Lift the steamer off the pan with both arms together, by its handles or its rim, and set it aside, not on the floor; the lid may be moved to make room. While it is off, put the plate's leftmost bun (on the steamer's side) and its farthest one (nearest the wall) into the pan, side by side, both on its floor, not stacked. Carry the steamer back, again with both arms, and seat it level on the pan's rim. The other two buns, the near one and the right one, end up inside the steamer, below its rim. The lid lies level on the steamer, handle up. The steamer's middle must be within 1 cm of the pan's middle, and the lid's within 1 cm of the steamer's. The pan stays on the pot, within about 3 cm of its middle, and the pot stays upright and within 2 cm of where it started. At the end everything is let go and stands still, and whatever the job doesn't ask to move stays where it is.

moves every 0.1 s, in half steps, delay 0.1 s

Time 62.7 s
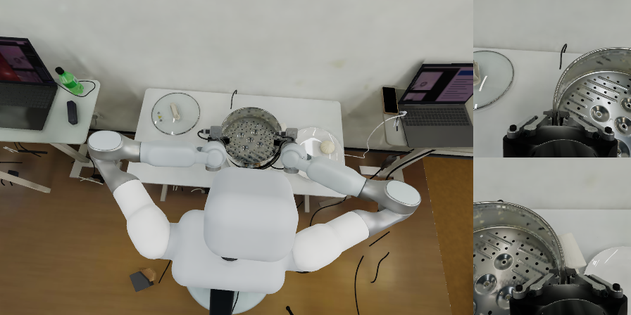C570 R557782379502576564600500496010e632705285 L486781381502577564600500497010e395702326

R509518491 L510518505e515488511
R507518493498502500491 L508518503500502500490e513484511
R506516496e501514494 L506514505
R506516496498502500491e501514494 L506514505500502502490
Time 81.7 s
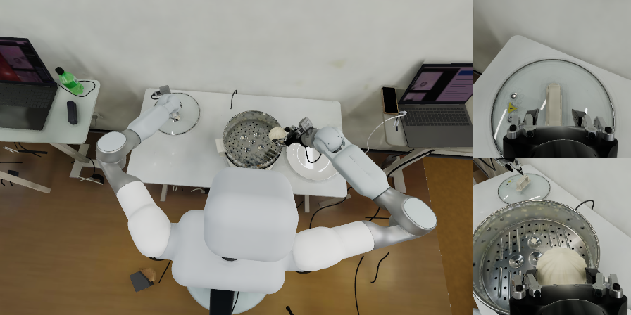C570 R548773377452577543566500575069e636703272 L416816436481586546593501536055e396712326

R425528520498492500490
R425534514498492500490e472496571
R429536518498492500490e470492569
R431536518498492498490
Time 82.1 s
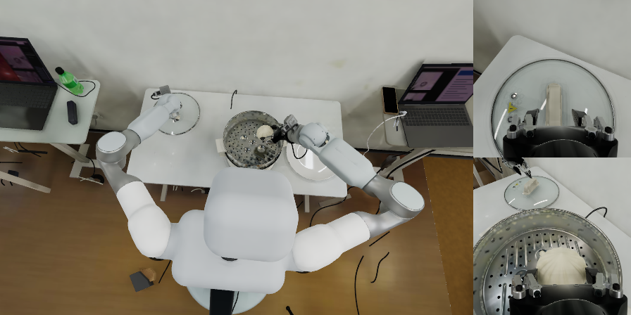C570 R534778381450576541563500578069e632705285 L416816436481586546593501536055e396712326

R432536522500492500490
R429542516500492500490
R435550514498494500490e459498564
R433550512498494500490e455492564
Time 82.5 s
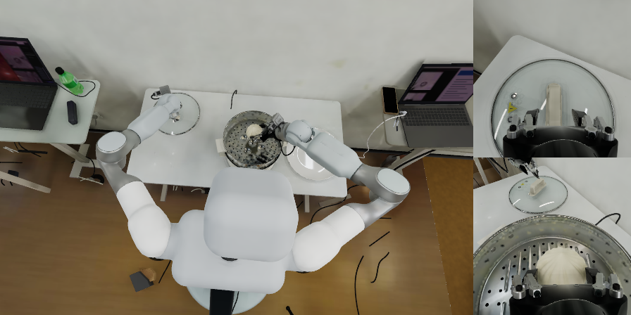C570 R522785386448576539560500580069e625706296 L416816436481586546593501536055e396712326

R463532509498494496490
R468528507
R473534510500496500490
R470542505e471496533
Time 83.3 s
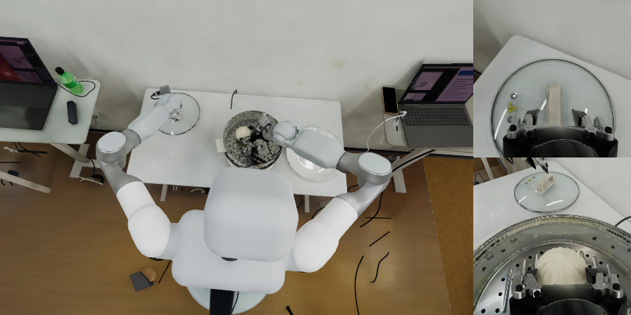C570 R511797389446576536556500583069e616704308 L416816436481586546593501536055e396712326

R496526498e487494513
R496522498e487488513
R498518500
R498516504
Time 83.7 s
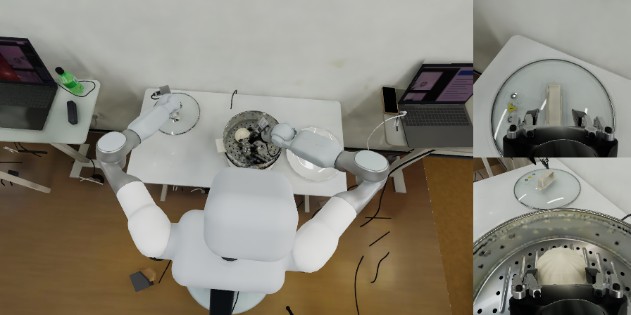C570 R510801388446576536556501583069e614704310 L416816436481586546593501536055e396712326

R496518502
R498516498
R498510496
R500506498e495490506
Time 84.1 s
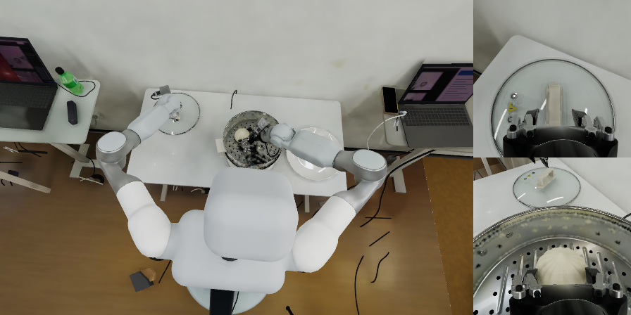C570 R510802389446576536556501583069e614705311 L416816436481586546593501536055e396712326

R500504498e495490506
hold
hold
hold
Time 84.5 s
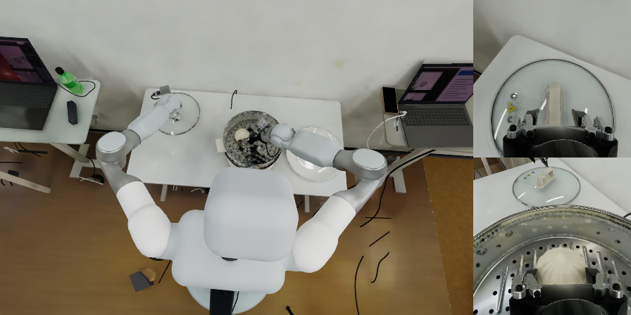C570 R510803389447577536556501583069e613703311 L416816436481586546593501536055e396712326

hold
hold
hold
hold
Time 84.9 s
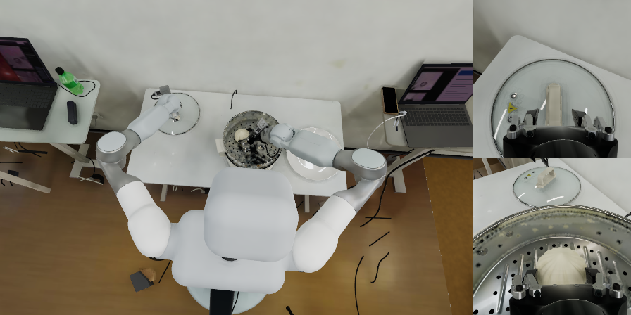C570 R510803389447577536556501583069e613703311 L416816436481586546593501536055e396712326

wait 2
R500500502500498500523
R500500502500498500523
R500500502500500500520
R498498500500500500506
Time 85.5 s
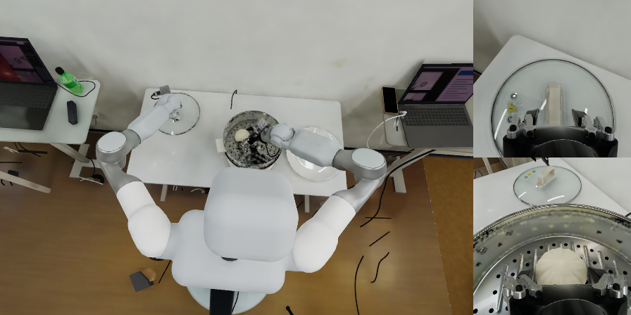C570 R510803389447577535556501583087e613703311 L416816436481586546593501536055e396712326

hold
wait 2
R510470495
R519442490
R546416496502506500500
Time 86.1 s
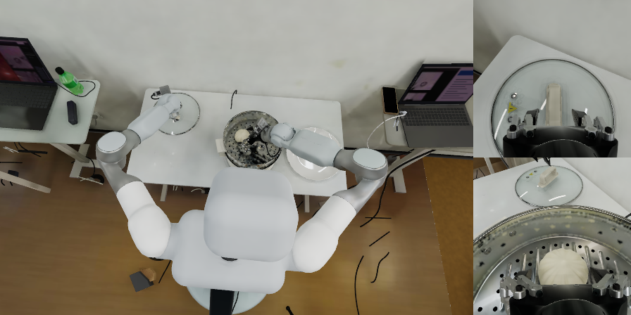C570 R510800387447577534555501583090e614702310 L416816436481586546593501536055e396712326

R568410498502510500500
R576428500502510502500
R574448502502510502500
R576466498502510500500e534470449
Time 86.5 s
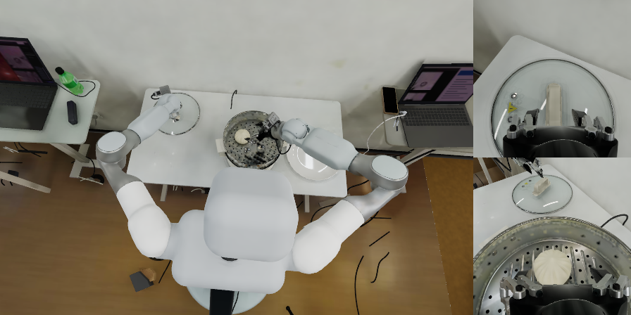C570 R521785386448577537559501581090e622695301 L416816436481586546593501536055e396712326

R576472498502510500500e532470449
R578478497500508500500
R578480497500508500500
R582486497500508498500
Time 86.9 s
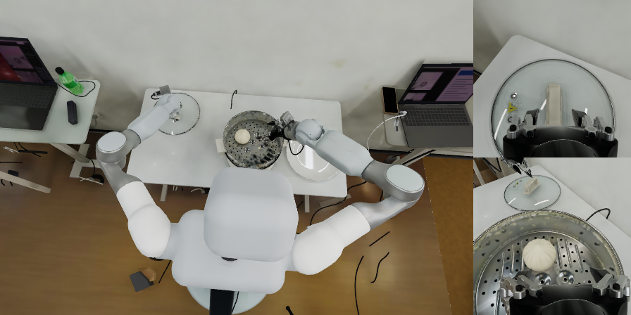C570 R535780385449577540563501578090e628690292 L416816436481586546593501536055e396712326

R580490495500508500500
R580494497500508500500
R582498497500508500500
R584498499502508500500
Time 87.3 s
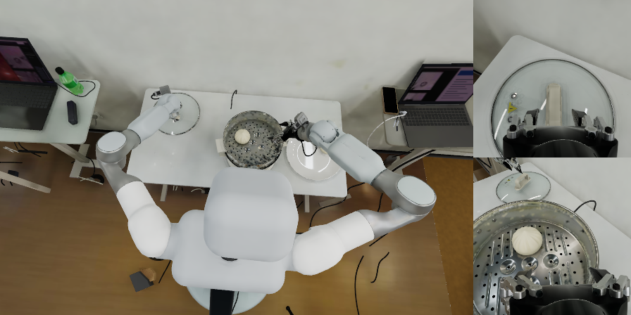C570 R549779384451577541565501576090e633690282 L416816436481586546593501536055e396712326

R584500499502510500500
R584502497500510500500
R582504495500508500500
R582508497500510500500
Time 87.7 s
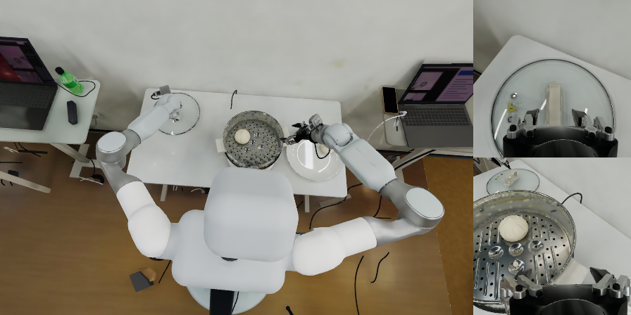C570 R563779383453577544568500573090e636691274 L416816436481586546593501536055e396712326

R582512497500510500500
R580516495500508500500
R580518495500510500500
R578524495500510500500
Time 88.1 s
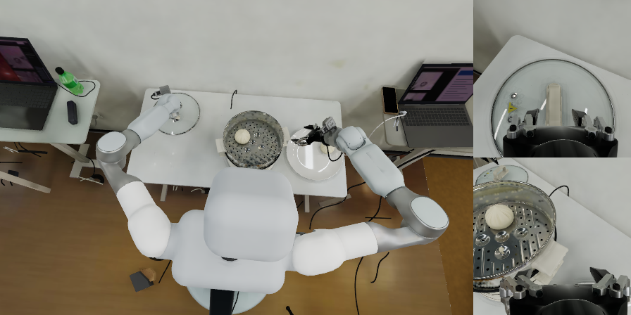C570 R576780382455577546571500570090e638692268 L416816436481586546593501536055e396712326

R578528493500508500500
R577534489498508500500
R575536490498510500500
R574540492498508498500
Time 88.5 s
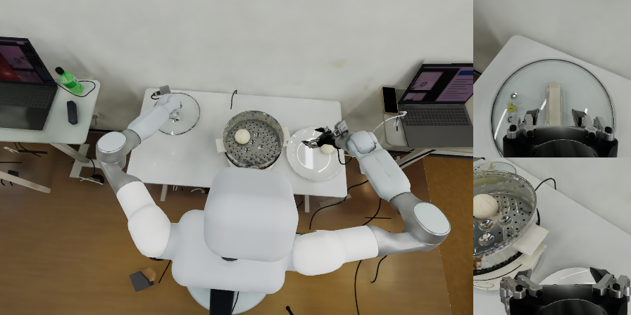C570 R591785382457576548575500566090e639693263 L416816436481586546593501536055e396712326

R571544490498508498500
R569546490498508500500
R567550488498508500500
R567552488498508500500
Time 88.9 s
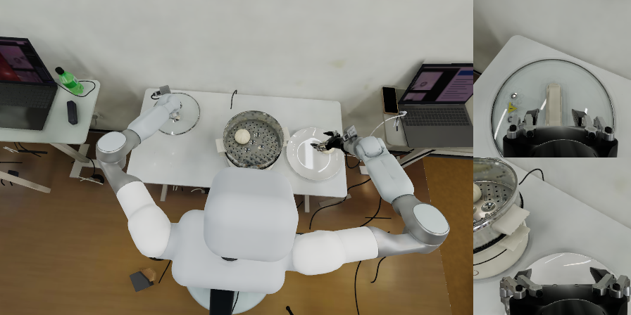C570 R604792381459576550578500563090e639694262 L416816436481586546593501536055e396712326

R563552489498508500500
R561552491498508498500
R559552489498506498500
R559552489498506500500e499522510
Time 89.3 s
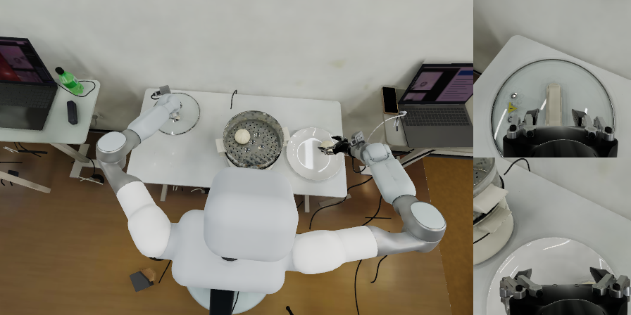C570 R615801380462576552581500559090e639696264 L416816436481586546593501536055e396712326

R561554489498508500500e497524512
R561556489498508498500
R559554487496506498500
R537534491
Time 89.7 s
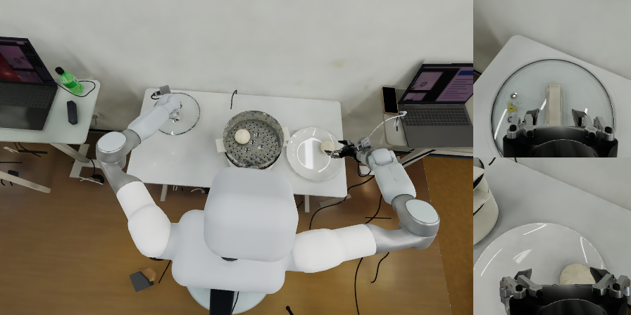C570 R626808379464576554583500556090e638699266 L416816436481586546593501536055e396712326

R532532493498504498500
R530532497
R536536493498504500500
R524526494
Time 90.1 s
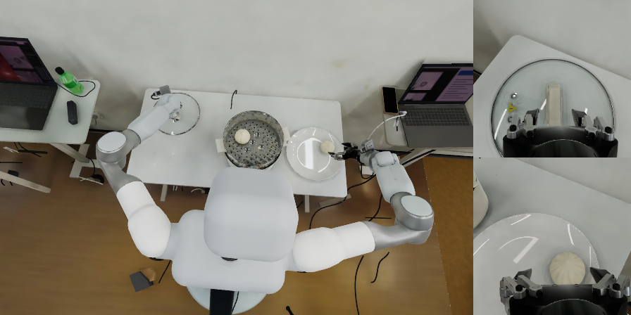C570 R633815379465576555584500554090e637701270 L416816436481586546593501536055e396712326

R514526497
R508524503
R506526501
R504522502
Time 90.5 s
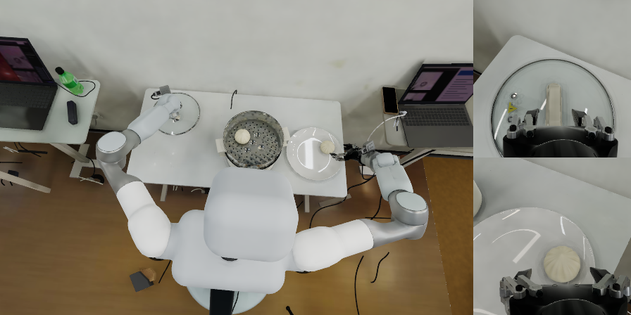C570 R636819379466576555585500553090e636704273 L416816436481586546593501536055e396712326

R504520502498502500500
R506518501e498516504
R506518501e498516502
R506516499
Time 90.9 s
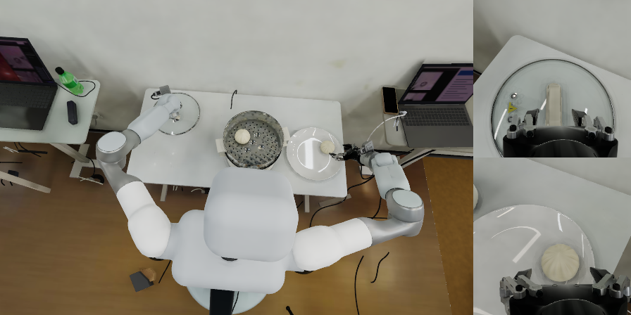C570 R637822380466577555585501552090e635706275 L416816436481586546593501536055e396712326

R504512498
R502506498
hold
hold
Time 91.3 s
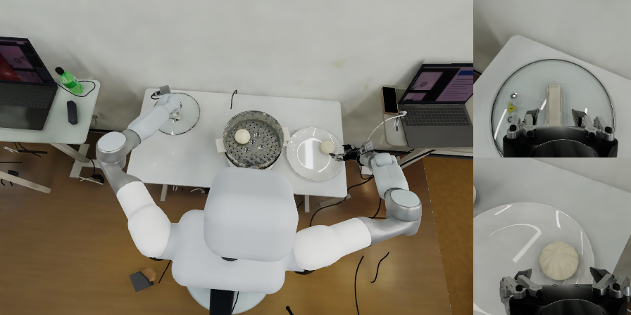C570 R637823380466577554585501552090e635708277 L416816436481586546593501536055e396712326

hold
R493520511
R486536523
R476550530
R475554534
R475552532
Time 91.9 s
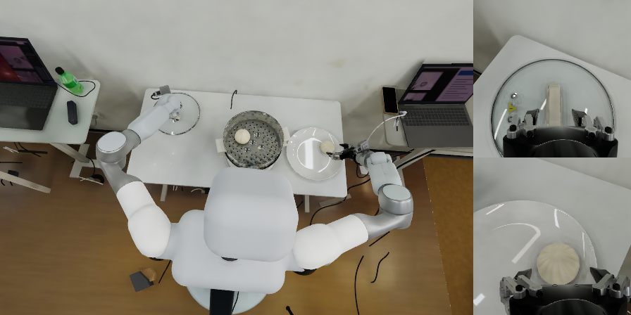C570 R636828384466576555586501552090e633711281 L416816436481586546593501536055e396712326

R474548528
R483528515500500500460
R490512505500500498460
R500502500500500498460
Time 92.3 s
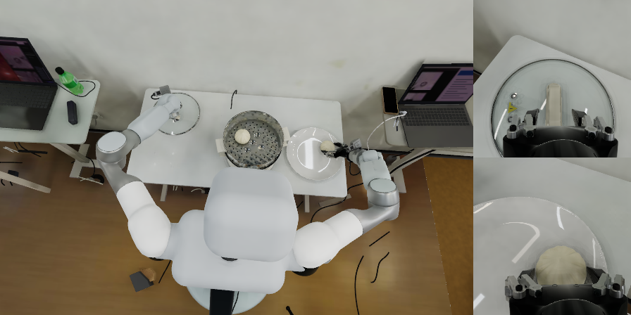C570 R632837390466577555586501552074e628718288 L416816436481586546593501536055e396712326

R502502498500500500460
R502502496500500500460
R502502498500500500460
R505476492
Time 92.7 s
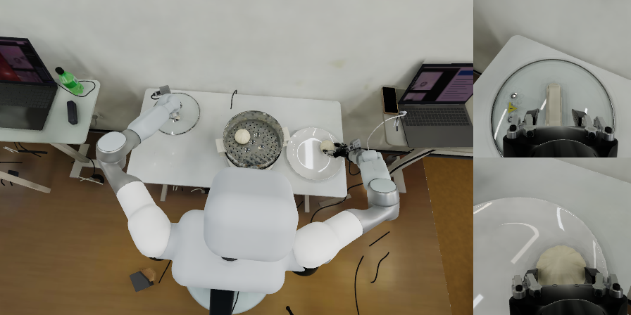C570 R631837390467576555586500552068e628717288 L416816436481586546593501536055e396712326

R509452485
R519418482
R524400480
R519430490e526470448
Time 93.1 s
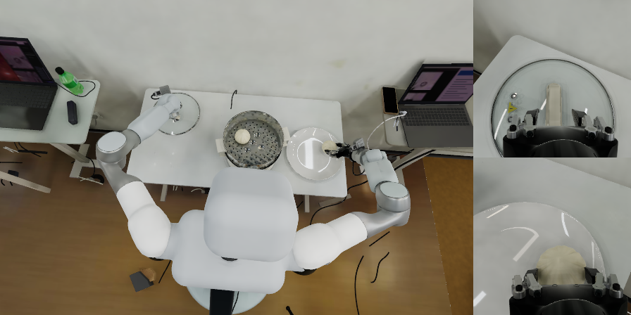C570 R632828386466577554585501552068e632711283 L416816436481586546593501536055e396712326

R512468499e512496473
R500494500
hold
hold
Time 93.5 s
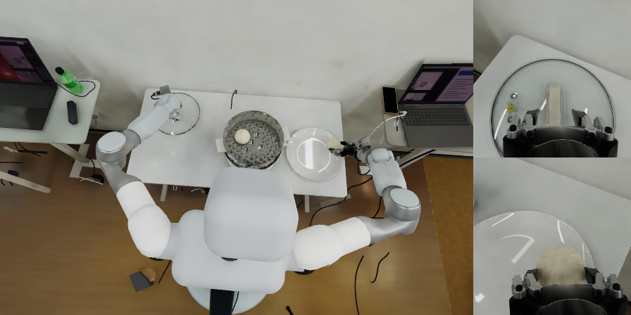C570 R634821385467577555586500552068e635708277 L416816436481586546593501536055e396712326

hold
R480478498500498500490
R457456496500494500490
R434426500502492500490
R426412500502490500490
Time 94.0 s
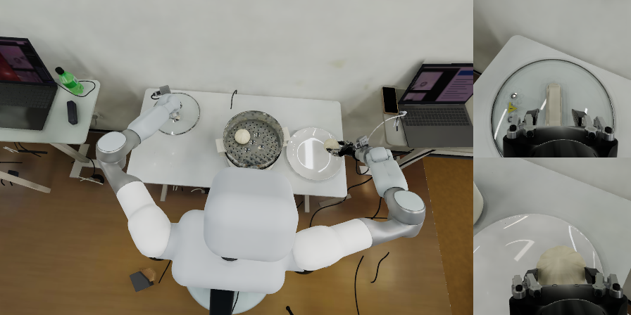C570 R628817384466578553584501554068e636705274 L416816436481586546593501536055e396712326

R418402503504488502490
R420402503504490502490
R418404501504490502490
R418406501504490502490
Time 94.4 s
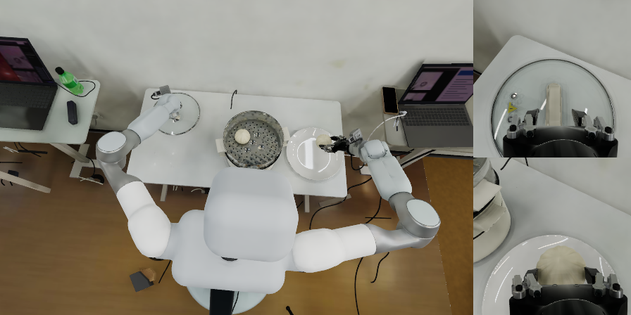C570 R612801382462578550580501560068e638699266 L416816436481586546593501536055e396712326

R424418500504490502490e504498474
R428430502504490502490e502502482
R432450498502492502490
R435460493500492500490
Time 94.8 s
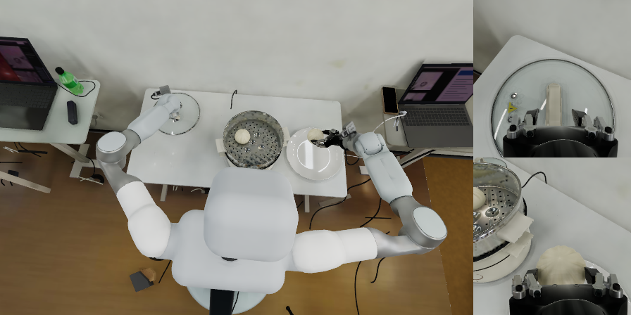C570 R598786382458577548576501565068e639698261 L416816436481586546593501536055e396712326

R436462497502492500490
R434462500504492500490
R430470498502492500490
R426472498500492502490
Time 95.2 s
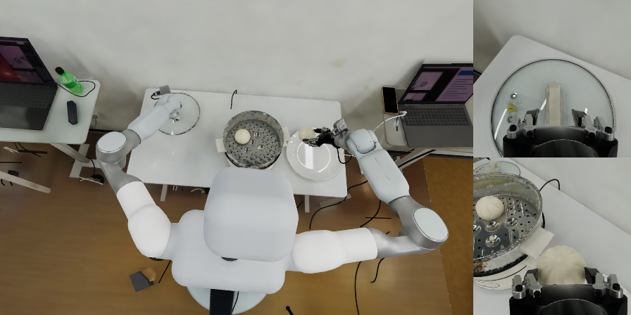C570 R586780380456577546573500569068e639698262 L416816436481586546593501536055e396712326

R424478498500492502490
R424482498502492500490
R421488497502490500490
R419490495502490500490
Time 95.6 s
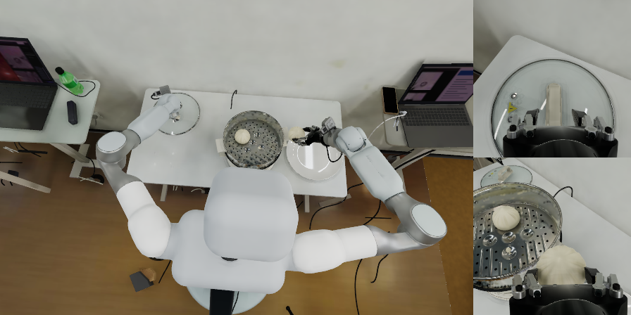C570 R572777379454577544570500572068e639697265 L416816436481586546593501536055e396712326

R421496495500492500490
R419500493500492502490
R421508493500492502490
R423514493500492500490
